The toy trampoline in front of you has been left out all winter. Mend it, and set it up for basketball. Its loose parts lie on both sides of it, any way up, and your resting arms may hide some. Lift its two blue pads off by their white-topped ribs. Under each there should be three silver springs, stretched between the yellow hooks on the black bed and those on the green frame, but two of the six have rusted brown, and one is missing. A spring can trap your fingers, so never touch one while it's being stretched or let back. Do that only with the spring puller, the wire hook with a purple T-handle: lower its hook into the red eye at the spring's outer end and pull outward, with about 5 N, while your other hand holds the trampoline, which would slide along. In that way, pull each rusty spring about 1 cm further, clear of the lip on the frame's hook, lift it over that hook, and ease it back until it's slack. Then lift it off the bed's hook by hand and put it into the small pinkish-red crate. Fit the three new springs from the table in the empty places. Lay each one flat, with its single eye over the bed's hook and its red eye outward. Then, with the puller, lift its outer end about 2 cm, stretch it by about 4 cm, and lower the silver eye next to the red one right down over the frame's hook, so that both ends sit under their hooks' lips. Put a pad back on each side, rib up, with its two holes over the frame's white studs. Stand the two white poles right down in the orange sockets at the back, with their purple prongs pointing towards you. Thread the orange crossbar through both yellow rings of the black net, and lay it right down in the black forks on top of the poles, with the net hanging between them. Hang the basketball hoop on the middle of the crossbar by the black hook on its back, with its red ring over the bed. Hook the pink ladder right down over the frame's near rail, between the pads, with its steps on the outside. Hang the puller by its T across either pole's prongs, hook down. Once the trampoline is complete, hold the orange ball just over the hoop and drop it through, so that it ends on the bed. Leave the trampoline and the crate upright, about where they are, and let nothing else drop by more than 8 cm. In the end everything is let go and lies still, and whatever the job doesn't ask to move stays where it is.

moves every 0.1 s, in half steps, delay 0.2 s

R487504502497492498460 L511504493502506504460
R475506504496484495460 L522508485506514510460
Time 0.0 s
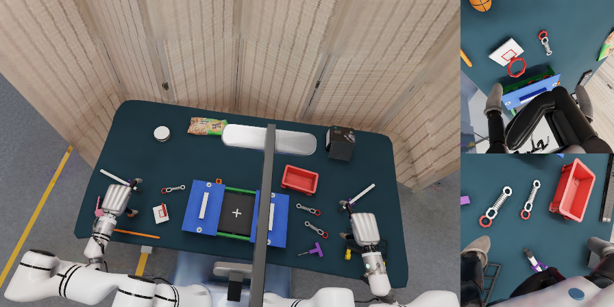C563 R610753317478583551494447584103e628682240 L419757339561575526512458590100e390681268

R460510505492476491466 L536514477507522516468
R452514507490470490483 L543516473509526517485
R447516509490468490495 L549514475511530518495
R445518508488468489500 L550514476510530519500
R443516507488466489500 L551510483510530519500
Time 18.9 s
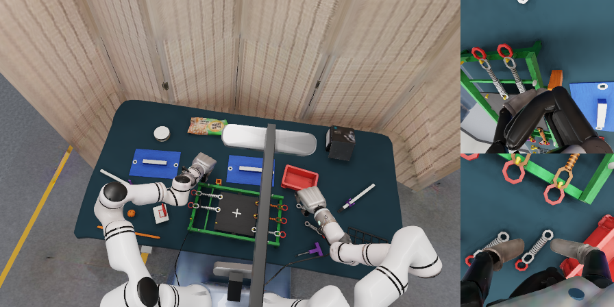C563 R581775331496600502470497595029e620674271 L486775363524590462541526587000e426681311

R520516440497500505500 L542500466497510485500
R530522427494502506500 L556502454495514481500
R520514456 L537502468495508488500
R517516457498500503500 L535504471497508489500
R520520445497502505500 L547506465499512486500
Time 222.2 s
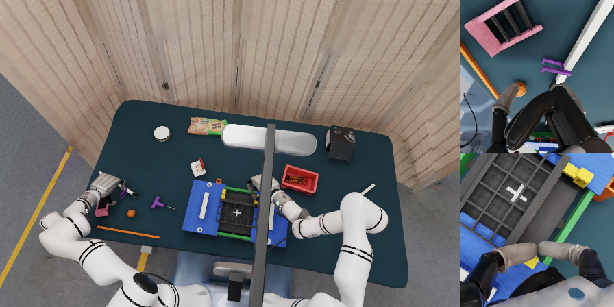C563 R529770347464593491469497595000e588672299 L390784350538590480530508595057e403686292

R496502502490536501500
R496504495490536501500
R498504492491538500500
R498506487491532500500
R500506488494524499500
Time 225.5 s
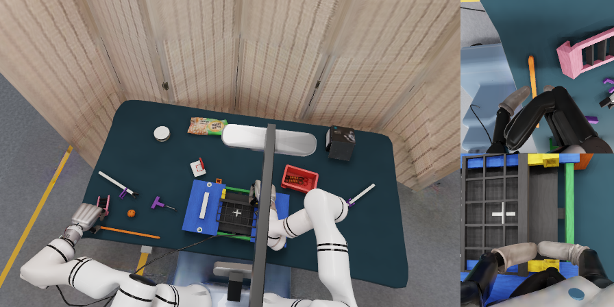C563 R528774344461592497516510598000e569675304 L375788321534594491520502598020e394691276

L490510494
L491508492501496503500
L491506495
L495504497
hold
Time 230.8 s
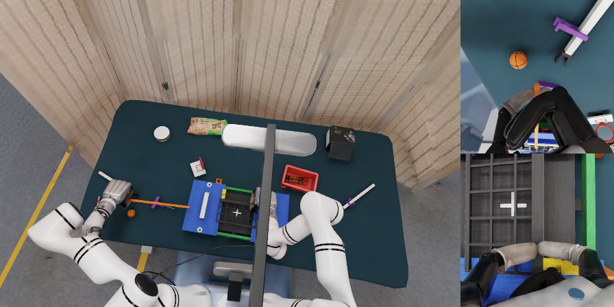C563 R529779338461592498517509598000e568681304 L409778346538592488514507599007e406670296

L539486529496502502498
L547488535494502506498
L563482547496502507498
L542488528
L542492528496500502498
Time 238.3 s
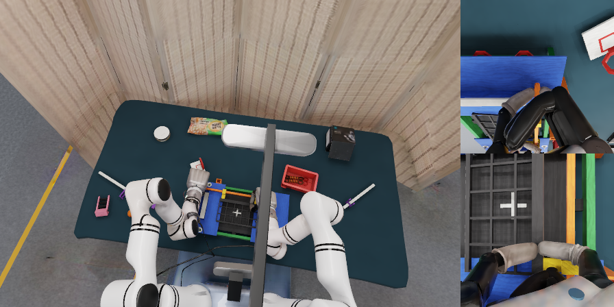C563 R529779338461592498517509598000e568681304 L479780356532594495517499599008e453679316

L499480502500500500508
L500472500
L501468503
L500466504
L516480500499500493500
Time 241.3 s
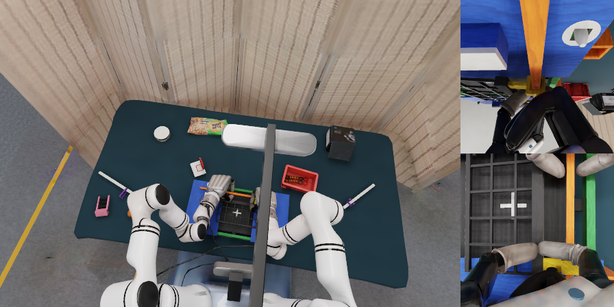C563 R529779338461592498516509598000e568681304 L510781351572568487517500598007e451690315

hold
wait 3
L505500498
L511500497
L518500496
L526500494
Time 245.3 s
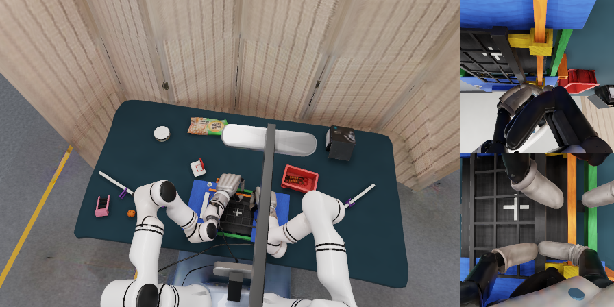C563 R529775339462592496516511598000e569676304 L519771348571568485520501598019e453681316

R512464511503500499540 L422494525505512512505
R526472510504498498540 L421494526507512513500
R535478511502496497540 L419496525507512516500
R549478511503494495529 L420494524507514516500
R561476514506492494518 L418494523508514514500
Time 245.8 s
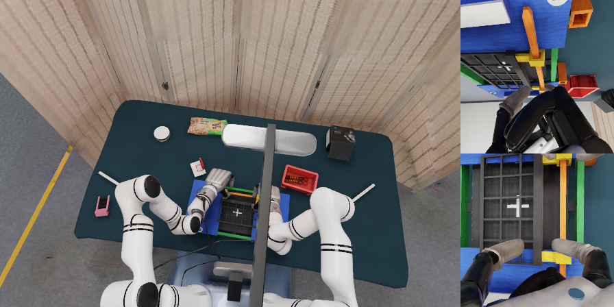C563 R534769339463593495514511598047e575668302 L502770352561576479532500595022e443674315

R570476514507492492507 L417496522507512513500
R544482511505496496500 L444498519504506509500
R547486510505494496500 L443496520506506510500
R559486510504490493500 L435494518509510512500
R579484515506492490500 L416496523510510515500
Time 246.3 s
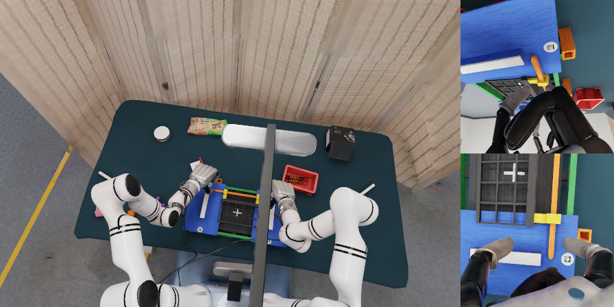C563 R545766340467594495508508599056e584663299 L490769354553582476542500591022e434669313

R549484511506494494500 L442496518506506510500
R550490510504492493500 L442498518507506511500
R559494510505488491500 L433498517509508512500
R580494513506490490500e556488463 L416500519510508515500
R551494511504492493500e538492473 L441498515507506511500
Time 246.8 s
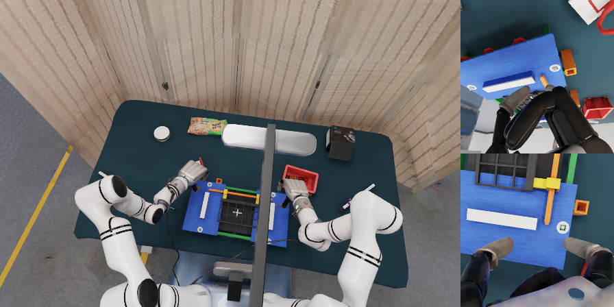C563 R561764341475597495501506600056e594659293 L474769357542588477550499587022e427666310

R551498511505492491500 L442498513507506511500
R559506510506488490500 L432498514510506515500
R578510512505490487500 L415502516511506518500
R550504510503492490500 L445498512507504511500
R548508509503492490500 L445500512507502511500
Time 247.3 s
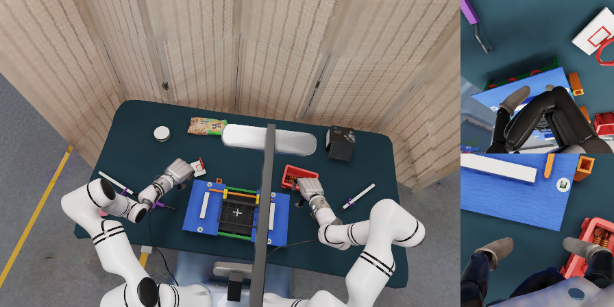C563 R576767342483598495492504600056e603659287 L459770359530593480557500582022e421665307

R559516510505488487500 L433502513511504513500
R576522508506488485500 L416504515512504516500
R544512504503490490500 L444500510509502512500
R545514505503490490500 L446502511509502512500
R557518509505488487500 L434506511510502515500
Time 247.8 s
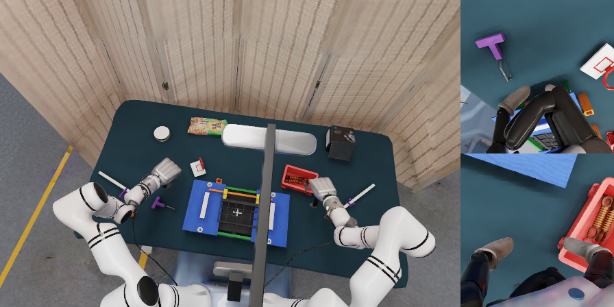C563 R590771343493600496485503599056e609663283 L445772361518597485560501580022e417666305

R572524506504488484500 L419510509510502519500
R542514503501490489500 L449506505507500511500
R547510502502490488500 L448506507507500511500
R559510506505488487500 L436510508510500515500
R576514504503488483500 L422514509510498519500
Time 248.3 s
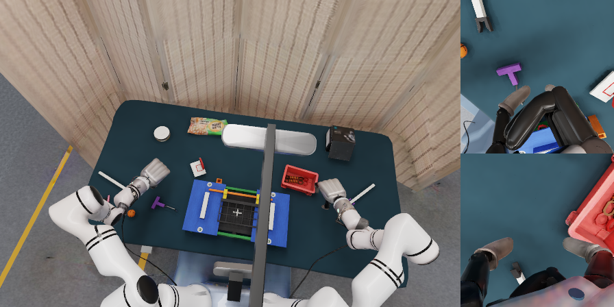C563 R604776344504600498475503597056e613667279 L430774363505600492562503579023e414669303

R547510502501492489500 L450510504507498513500
R546504503501492489500 L450508506507498511500
R560502504502488488500 L438512508510498515500
R577502502504488484500 L423518507510496519500
R548502500502490488500 L450512504507496513500
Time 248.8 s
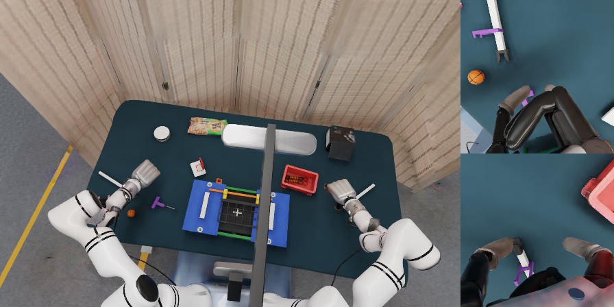C563 R618779344513599499469505595056e615671277 L417777364492600499561506579023e412674302

R542500503501492489500 L450512504507496513500
R552498506503490490500 L436514508509498517500
R567500503503490486500 L421520506510496519500
R539500499501492489500 L451512502505496512500
R519500504502494497500 L458512501503496511500
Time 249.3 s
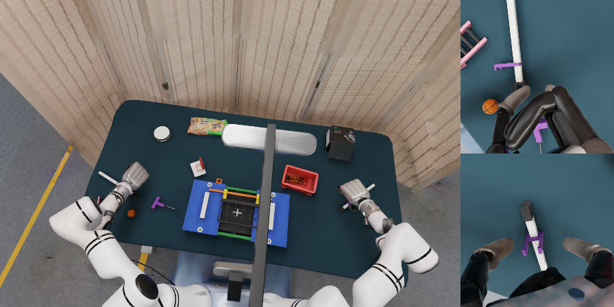C563 R634781343524597501463508592056e617676276 L401783365477597505558510581023e410681300

R515502506502494497500 L450512506506496515500
R519504504501496494500 L447516504507496513500
R512502502 L457512503506496510500
R510498503 L467508502504498509500
R505496503 L474506501503498506500
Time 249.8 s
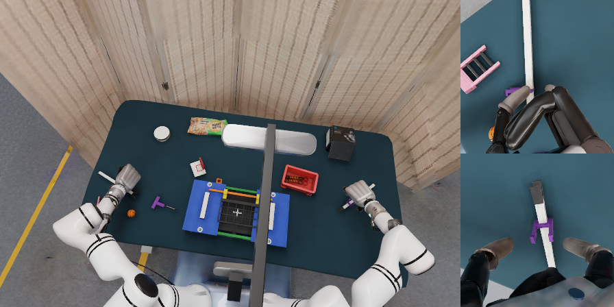C563 R637782343527596502461509592056e617679276 L392786366468595507555512583023e409687299

R500496504 L476506502503498506500
R499494506 L478504502502498505500
R500494504 L481502501
R500496504 L480502503502498504500
R501496503 L481504501503498506500
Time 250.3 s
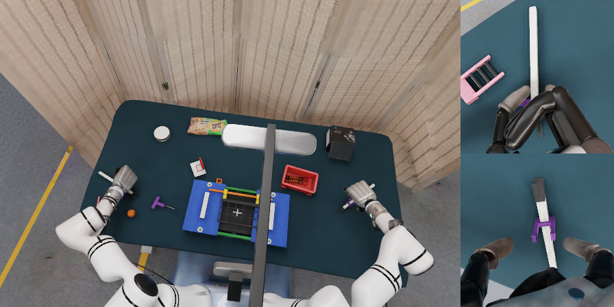C563 R638782343527596502460509591056e617680276 L388788367464593508554513583023e409692297

R501496503 L481504501
L487500502
L490496501
L495496502
L495496502
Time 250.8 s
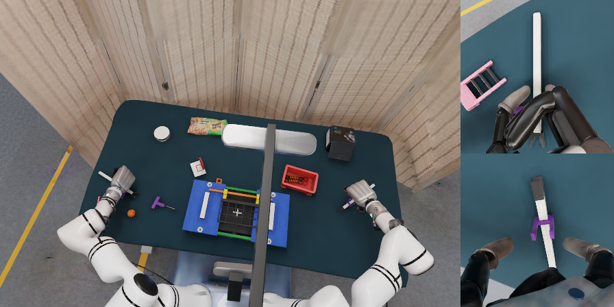C563 R638782343527596502460509591056e617680276 L386789367462592508553514584023e408694297

L495496502
L495494502
L495496502
L496496500
L497498501
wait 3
R500510500 L495508502
R500518500500498500500 L492516502
R501528494 L493530501
R503532490 L493536501
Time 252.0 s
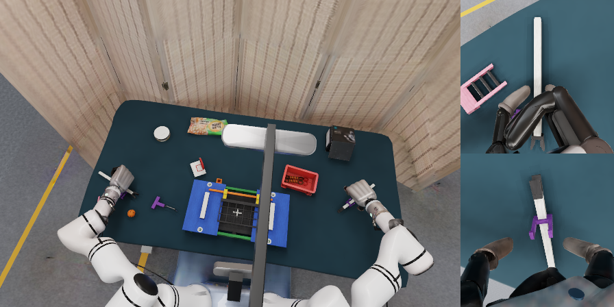C563 R638783344527596503460508591056e617681276 L384790368462592509552513584023e409696296

R507528483 L493536501
R509520480 L496532500
R515512474 L498522499
R517510470 L498516499
R519508470 L501510498499500502491
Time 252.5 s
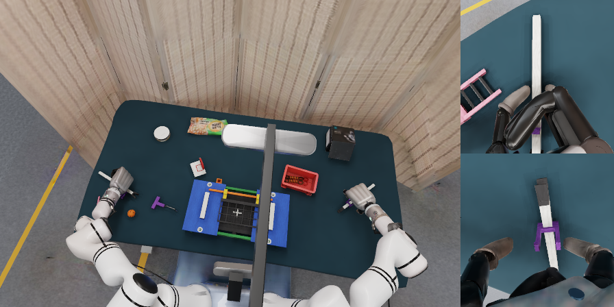C563 R641787340527596503459508591056e617687274 L381797368462592509552513584023e410705293

R519508470 L504506498499500502491
R517508470 L504504500500500500480
R517508470 L501498503500500500483
R517506470 L502500501501500498493
R517504470 L502500501501500498493
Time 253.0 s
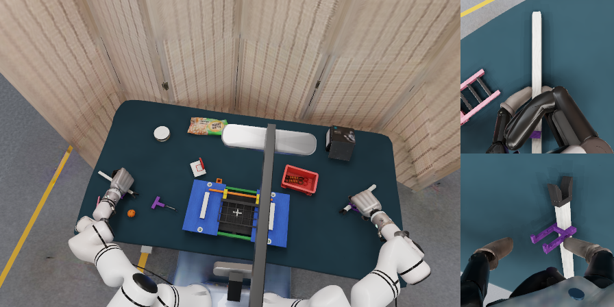C563 R645788334527596503459508591056e619688270 L381798368461592509552514584012e410706292

R511496476 L502486501500500500493
R509490484 L503476499
R508488491 L499468506
R507494492 L499478506
R504490493 L501474503
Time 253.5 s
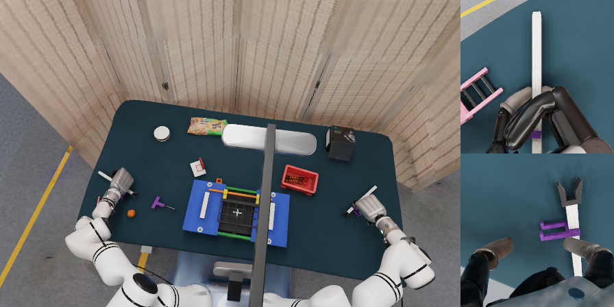C563 R647786330527596503459508591057e620687268 L382794368461592509552514584012e409701294

R501484494 L499462502
R501488498 L497468505
R503496499 L497486505
hold
hold
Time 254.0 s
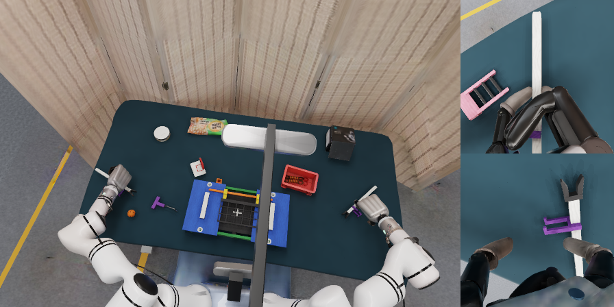C563 R647784330527596503459509591057e621684268 L382789368461592509552514584012e409693297

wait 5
L526490503498498492493
L549480507494496483493
L561468514494496478493
L561466514494496478493
L560470508491496479493
L560468508491496479493
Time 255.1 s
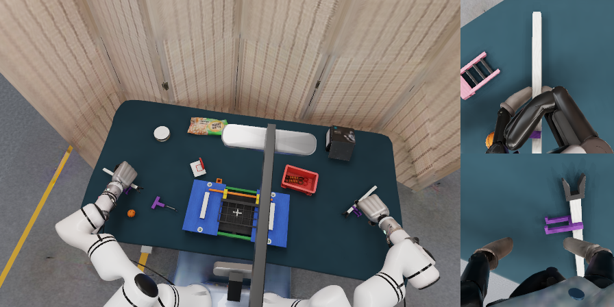C563 R648784329527596503459509591057e621684268 L395784369477597502551510585011e410685300

L562468508494496478493
L563468506494496478493
L564466501492496477493
L564464501492498477493
L564464501492498477493
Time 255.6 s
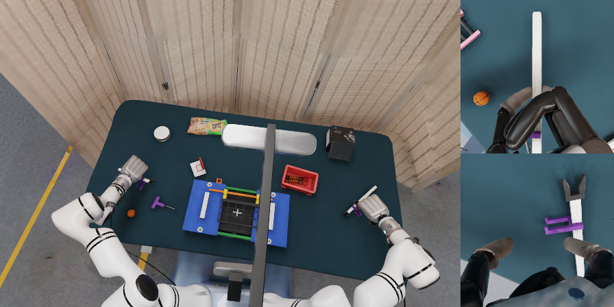C563 R648784329527596503459509591057e621684268 L410778370496600495549506587011e413675303

L562464500491498479493
L563464499493496480493
L564462497493496480493
L539476497496498486493
L536476497496500486493
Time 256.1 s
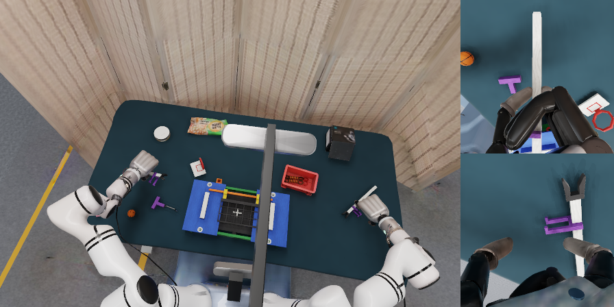C563 R648784329527596503459509591057e621684268 L427769369518598487547503588011e415665303

L550472489493496480493
L562462492493498480493
L539476497495498488493
L539476497495498488493
L552472490491496479493
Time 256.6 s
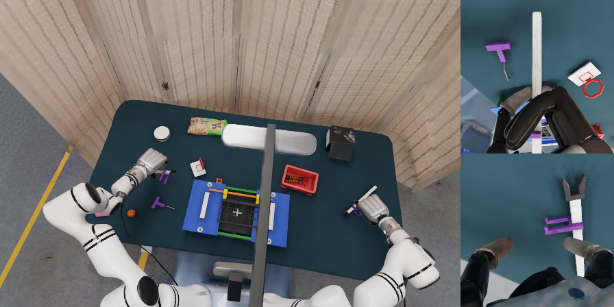C563 R648784329527596503459509591057e621684268 L438763367531594484546500589011e416659302

L565462491492498477493
L536478493495500488493
L541480493496500486493
L552476490492498482493
L566468489492498477493
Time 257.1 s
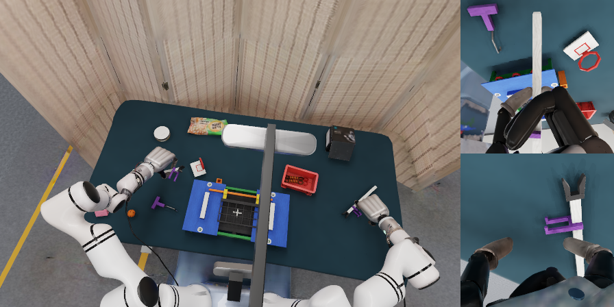C563 R648784329527596503459509591057e621684268 L452756365548585478544499590011e418655302

L567472492492498477493
L570476494490496476493
L566478496489498478493
L568486497490498476493
L569490500490498476493
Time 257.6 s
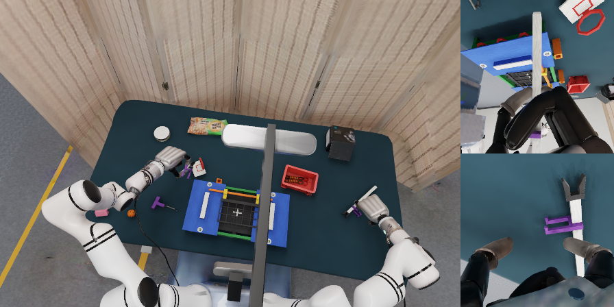C563 R648784329527596503459509591057e621684268 L467750363564572473541497591011e419654302

L566492501489498478493
L565496507491498479493
L569500509489498478493
L565504507489498478493
L539502504495500488493
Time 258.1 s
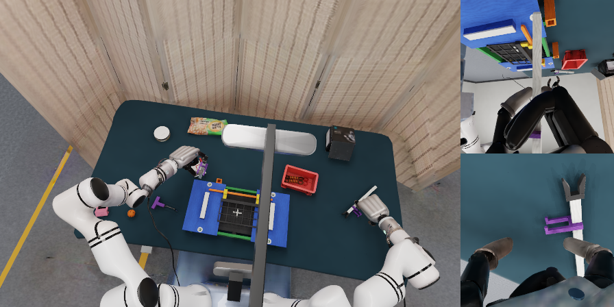C563 R648784329527596503459509591057e621684268 L484748364578554469538497592011e422658306

L528510504496500491493
L530512508494498490493
L530516503496500491493
L523514504497500494493
L517510503497500494493
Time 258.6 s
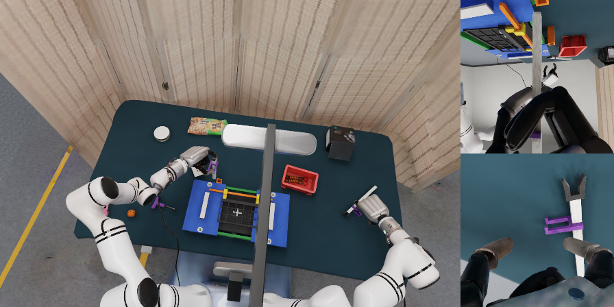C563 R648784329527596503459509591057e621684268 L493750366584544468537498593011e425665309

L511512501
L504514500
L504514500
L504514500499498497493
L504514500
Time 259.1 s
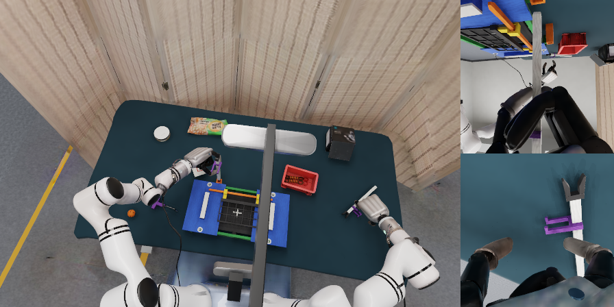C563 R648784329527596503459509591057e621684268 L496753366585542467537498593011e426669310

L502510501
hold
hold
hold
hold
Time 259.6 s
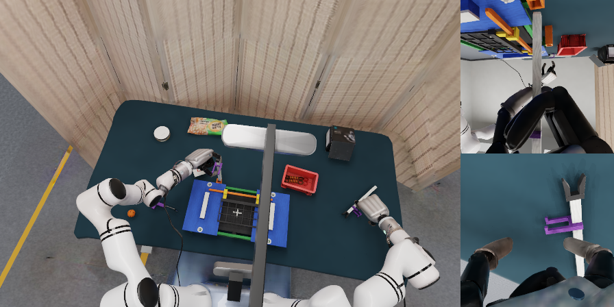C563 R648784329527596503459509591057e621684268 L497755366585541468536498593011e426672311

L500506500
L499510502501500503493
L500514500
L500514500
L500514500
L497514501
L498516499
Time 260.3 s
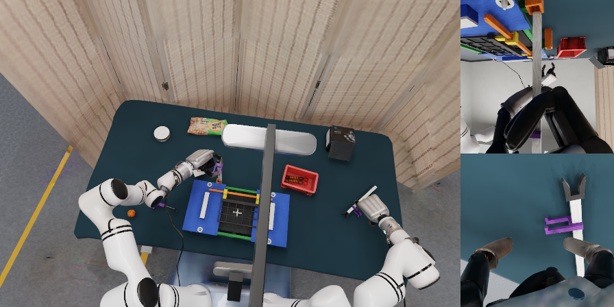C563 R648784329527596503459509591057e621684268 L497758367585541468536498593011e427673311

L498518496
L500500500500500500493
L500500500
hold
hold
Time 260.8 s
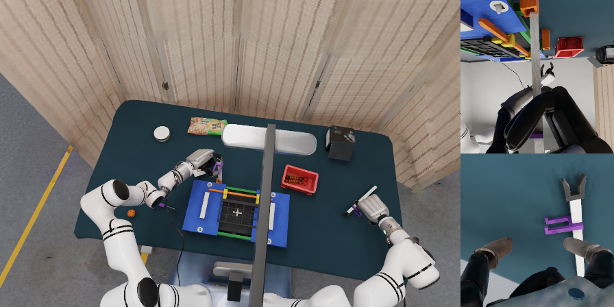C563 R648784329527596503459509591057e621684268 L497758367586541469536496593011e427675311

hold
L498498496
L494494494
L491492492
L491492492500502504493
L492496493
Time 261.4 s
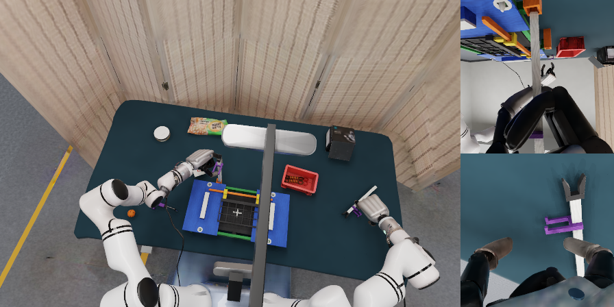C563 R648784329527596503459509591057e621684268 L497757367586541468536497593011e427674311

L498496499
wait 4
L498502499
L498504499
L499508502
L499512502
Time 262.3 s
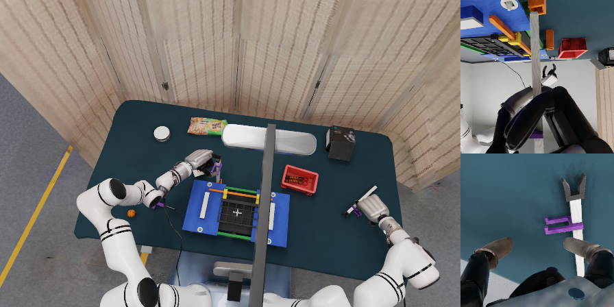C563 R648784329527596503459509591057e621684268 L496757366584543467537498593011e426672311

L500514500
L501512498
L499516497
L500500500
L500500500500500500493
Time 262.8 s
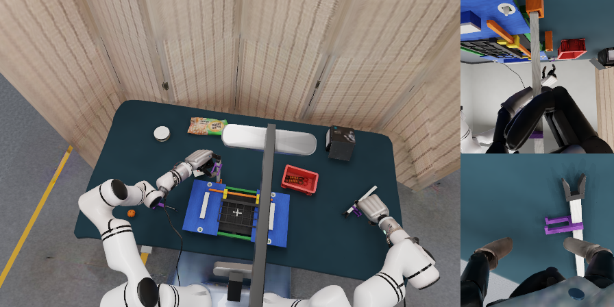C563 R648784329527596503459509591057e621684268 L496758366585542468537496593011e426674311

hold
hold
hold
hold
L503500499
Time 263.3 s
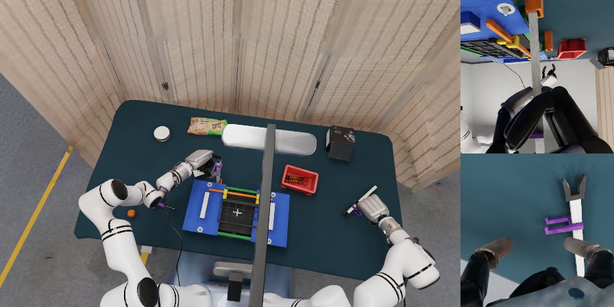C563 R648784329527596503459509591057e621684268 L496758366585542468537497593011e427674311

L505498498497498501493
L505498498
L503498499
hold
hold
L500500500
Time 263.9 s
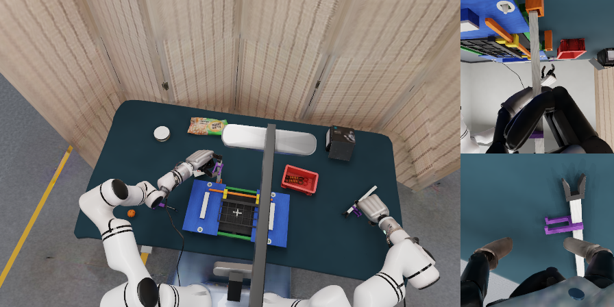C563 R648784329527596503459509591057e621684268 L497758366585542468536498593011e427674311

L500504500
L500508500
L500510500
L499514497
L498518496
L498514496
L500500500500500500493
hold
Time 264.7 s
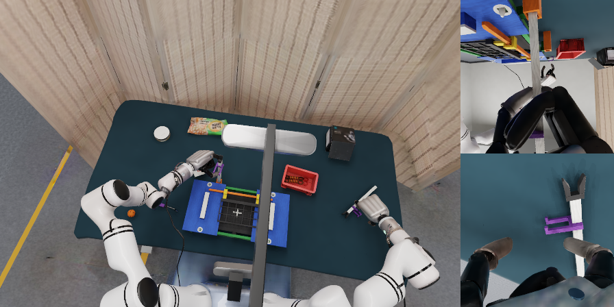C563 R648784329527596503459509591057e621684268 L497759367585541468536496593011e427675311

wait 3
L500506500
L500508500
L500500500
L500500500
hold
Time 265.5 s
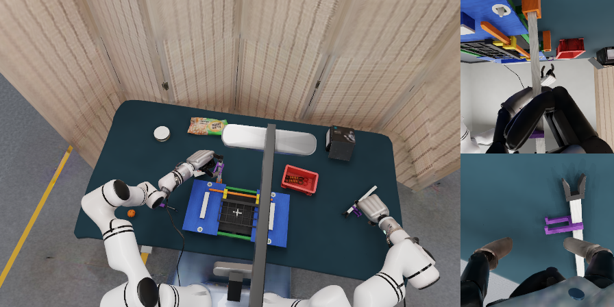C563 R648784329527596503459509591057e621684268 L497759367585541468536496593011e427676311

hold
hold
L502498501500490500493
L505496503500480500493
L502496504499484497493
L502496504499494497493
